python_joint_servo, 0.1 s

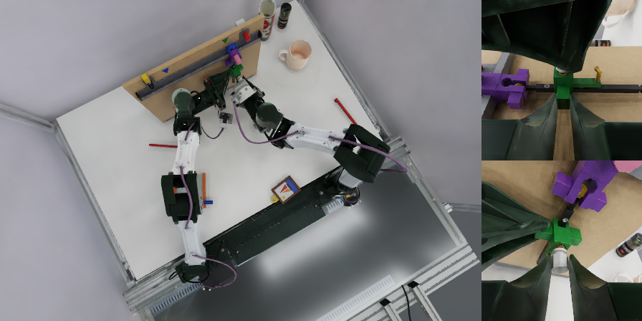R joints 31 106 55 49 30 -22, 481 -127 179, 100 1 -1, 2 -92 39, 19. L joints -26 142 105 37 65 89, 516 -98 179, 0 -100 0, 0 0 -100, 14. Camera 166 55 958, 10 -6 -99, -49 -87 1
right.servo_j([0.548, 1.848, 0.952, 0.859, 0.525, -0.386])
right.gripper.move(0.019)
left.servo_j([-0.456, 2.477, 1.836, 0.649, 1.127, 1.559])
left.gripper.move(0.014)

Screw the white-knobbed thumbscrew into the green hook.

right.servo_j([0.539, 1.841, 0.943, 0.864, 0.514, -0.315])
right.gripper.move(0.000)
left.gripper.move(0.000)
